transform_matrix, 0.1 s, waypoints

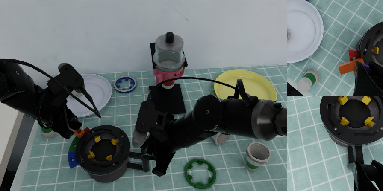R 303 71 86, 11 60 -79, 98 -19 0, 18. L 362 239 125, 28 -33 -90, -79 -62 -1, 13. Camera 17 49 586, 68 4 -73, 1 -100 -4
right matrix: 0.150 0.982 0.113 0.303 0.780 -0.188 0.596 0.071 0.607 -0.001 -0.795 0.086; gripper: 0.018
left matrix: 0.554 -0.785 0.277 0.362 -0.711 -0.619 -0.333 0.239 0.433 -0.013 -0.901 0.125; gripper: 0.013

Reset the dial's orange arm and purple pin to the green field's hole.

right matrix: 0.169 0.977 0.127 0.307 0.774 -0.212 0.597 0.069 0.610 -0.003 -0.792 0.086; gripper: 0.004
left matrix: 0.567 -0.781 0.262 0.346 -0.706 -0.625 -0.333 0.245 0.424 0.004 -0.906 0.122; gripper: 0.004
